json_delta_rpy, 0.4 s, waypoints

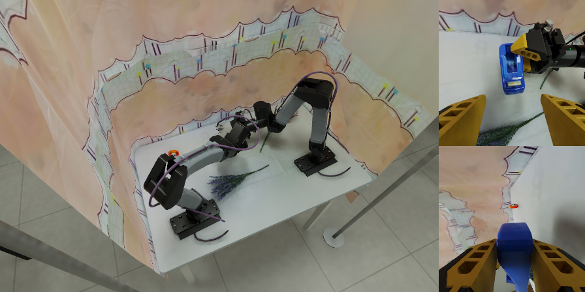R 268 10 94, 26 94 -24, -15 -21 -97, 41. L 174 55 141, 60 -37 -71, -24 -93 28, 78. Camera -385 393 983, 54 -27 -80, -45 -89 0

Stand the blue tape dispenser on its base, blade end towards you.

{"right": {"position": {"x": 2.6, "y": 0.8, "z": 10.0}, "rotation": {"roll": 1.6, "pitch": -2.5, "yaw": -0.1}, "grip": 0.27}, "left": {"position": {"x": 5.9, "y": -7.9, "z": 8.0}, "rotation": {"roll": -1.8, "pitch": -1.2, "yaw": 0.5}, "grip": 0.85}}
